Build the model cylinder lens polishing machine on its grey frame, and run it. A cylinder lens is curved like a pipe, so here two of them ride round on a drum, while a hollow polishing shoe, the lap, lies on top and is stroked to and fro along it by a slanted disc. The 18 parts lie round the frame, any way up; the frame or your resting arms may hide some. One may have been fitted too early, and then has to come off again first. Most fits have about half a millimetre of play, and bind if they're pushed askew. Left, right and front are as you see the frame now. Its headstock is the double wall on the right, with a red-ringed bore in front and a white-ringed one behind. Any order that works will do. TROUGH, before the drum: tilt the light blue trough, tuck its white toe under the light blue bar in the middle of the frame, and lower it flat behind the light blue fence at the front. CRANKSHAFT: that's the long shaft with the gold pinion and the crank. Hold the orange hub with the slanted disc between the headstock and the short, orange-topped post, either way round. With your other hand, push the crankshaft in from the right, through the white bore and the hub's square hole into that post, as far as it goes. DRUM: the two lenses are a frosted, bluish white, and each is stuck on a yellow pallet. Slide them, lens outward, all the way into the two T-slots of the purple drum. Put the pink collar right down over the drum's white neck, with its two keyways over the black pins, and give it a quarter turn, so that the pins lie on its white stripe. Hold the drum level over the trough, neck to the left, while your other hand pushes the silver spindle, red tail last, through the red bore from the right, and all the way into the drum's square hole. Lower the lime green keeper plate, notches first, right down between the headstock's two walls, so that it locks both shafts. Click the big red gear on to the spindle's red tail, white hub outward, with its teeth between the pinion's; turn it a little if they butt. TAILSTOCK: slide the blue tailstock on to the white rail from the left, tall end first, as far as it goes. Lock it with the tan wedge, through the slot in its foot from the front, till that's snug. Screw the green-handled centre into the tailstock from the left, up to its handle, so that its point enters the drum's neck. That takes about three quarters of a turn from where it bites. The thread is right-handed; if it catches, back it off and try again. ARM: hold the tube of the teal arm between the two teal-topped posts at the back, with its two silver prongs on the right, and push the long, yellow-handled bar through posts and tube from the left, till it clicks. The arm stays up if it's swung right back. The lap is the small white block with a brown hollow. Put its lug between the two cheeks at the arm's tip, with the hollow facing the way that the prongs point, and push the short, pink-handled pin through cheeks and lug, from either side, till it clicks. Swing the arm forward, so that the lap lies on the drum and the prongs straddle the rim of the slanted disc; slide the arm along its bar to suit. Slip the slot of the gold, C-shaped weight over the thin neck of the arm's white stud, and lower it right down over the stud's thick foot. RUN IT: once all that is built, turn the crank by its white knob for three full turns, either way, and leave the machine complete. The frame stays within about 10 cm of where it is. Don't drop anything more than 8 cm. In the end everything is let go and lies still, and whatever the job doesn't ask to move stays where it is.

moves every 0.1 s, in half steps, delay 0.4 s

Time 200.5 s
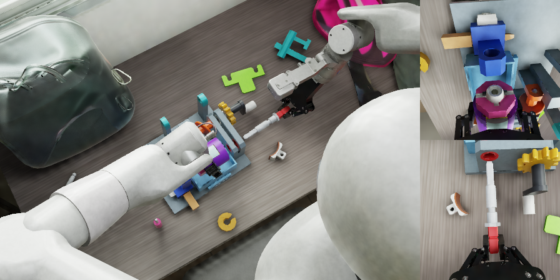C572 R545790364458587472444499583014e629682353 L498783334519596520444494583060e440680272

R485500489506498506490 L498528499
R490500489 L498524499
R488500488 L498520499
R485500489 L496522502
R483500485 L497524501
R487500490 L498516499
R489500491 L498506499
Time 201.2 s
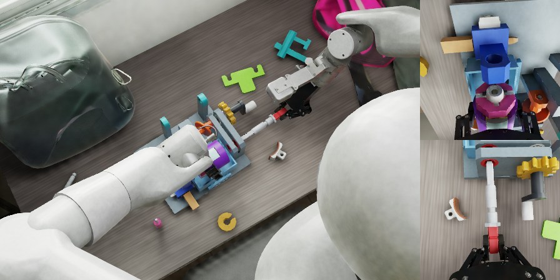C572 R542790362456586475444496583014e629682353 L499787334519596520444494583060e441682272

R489500491 L497502501
R487500490 L496502502
R487500490 L496502502
R487500490
R491500492
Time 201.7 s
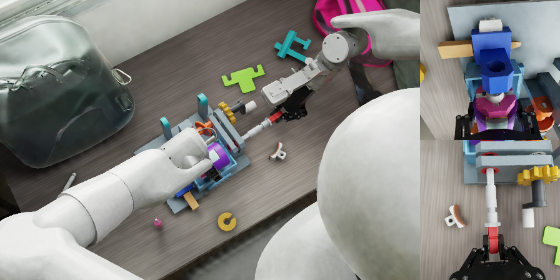C572 R539790360456586475443496582014e628683354 L499790333519596520444494583060e441684273

R496500495
hold
hold
hold
R491498495
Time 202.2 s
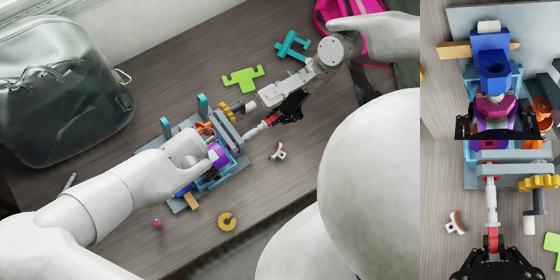C572 R538790359456586474443496582014e627683354 L498791334519596520444494583060e441684273

R486498492
R484498491
R487500490
R492500493
R491500492
R488498493
R491498492
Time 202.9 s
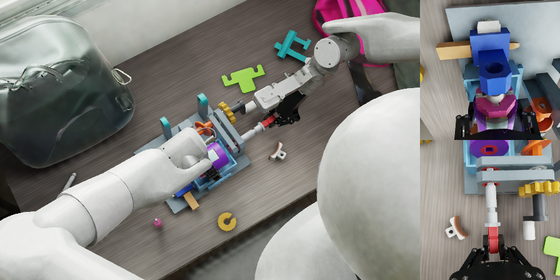C572 R535790357456586475444496582014e625684354 L498791334519596520444494583060e441684273

R496500495
hold
hold
hold
hold
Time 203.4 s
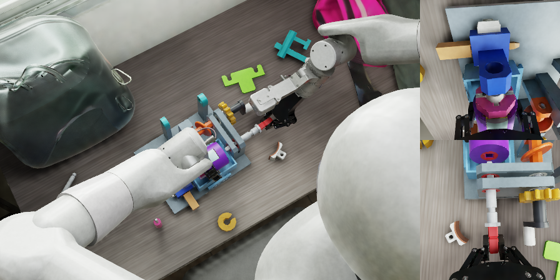C572 R534790356456586475444496582014e625684355 L498791334519596520444494583060e441684273

R492500493
R485500489
R484498488
R487500490
R489500491
R489500491
R489498491
R485498489
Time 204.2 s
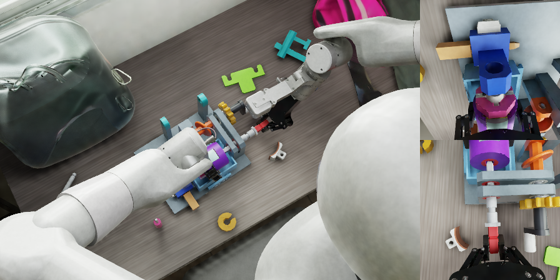C572 R531790355456586475444496582014e623685355 L498791334519596520444494583060e441684273

R485498489
R485498489
R485496489
R487496490
R487496490
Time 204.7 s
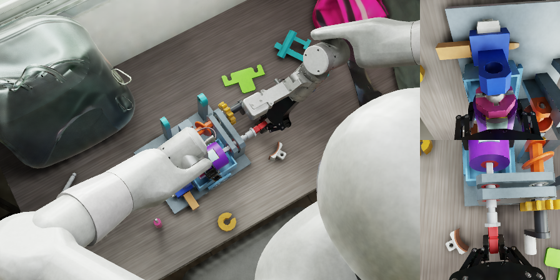C572 R531790354457587475444496583014e623685355 L498791334519596520444494583060e441684273

R487496490
R487496490
R487496490
R487496490
R487496490
R487496490
R487496490
R487496490
R492496493499500502490
R496496495498500499490
R499496497498500496490
R503496502497498494490
R503498502
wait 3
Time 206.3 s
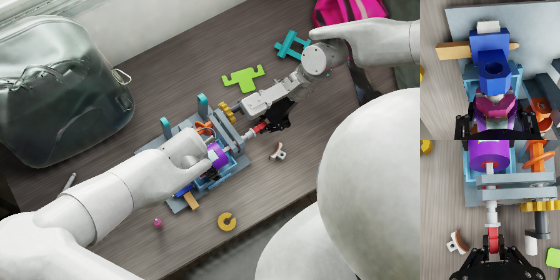C572 R531790354459588474444499583014e622685355 L498791334519596520444494583060e441684273

R500500500497500498490 L498500499499500502490
R497498498493500496490 L498500499498500503490
R497500498493498496490
R494500499
R495502497
R496502495502500501490
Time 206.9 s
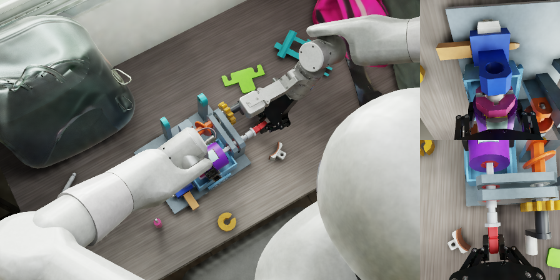C572 R531790354461588472444502583014e621685356 L498791334518596520445494583060e442684273

R496500495504500505490
R497498494508500507490
R494498494508500507490
R494498494508500507490
R493498496506500506490
